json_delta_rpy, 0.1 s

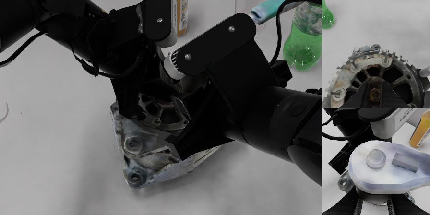R 319 -27 233, 60 48 -65, 64 -77 3, 25. L 385 0 153, 2 -62 -79, -100 -3 -1, 14. Camera 3 -2 703, 54 2 -84, 2 -100 -1

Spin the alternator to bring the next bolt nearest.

{"right": {"position": {"x": 0.0, "y": 0.1, "z": 0.0}, "rotation": {"roll": 0.0, "pitch": -0.1, "yaw": -2.7}, "grip": 0.00}, "left": {"grip": 0.00}}
